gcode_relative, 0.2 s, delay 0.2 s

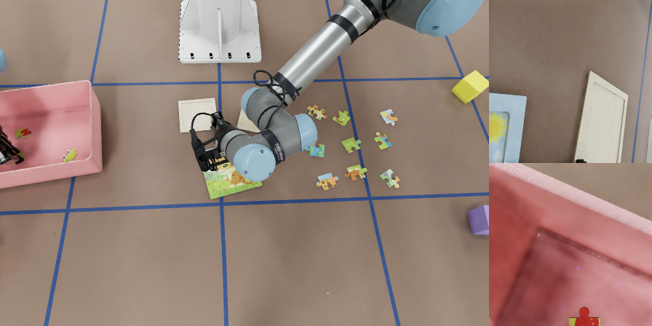R 443 -556 16, 0 0 -100, -84 -54 1, 27. L 374 -22 17, -68 -29 -67, -62 -26 74, 0. Camera 849 2 815, -41 6 -91, 6 100 4

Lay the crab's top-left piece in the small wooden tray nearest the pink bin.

T1 G91 G1 X8.2 Y1.3 Z40.0 A0.0 B0.0 C0.0 S0.4
T2 G91 G1 X0.0 Y0.0 Z0.0 A0.0 B0.0 C0.0 S0.1
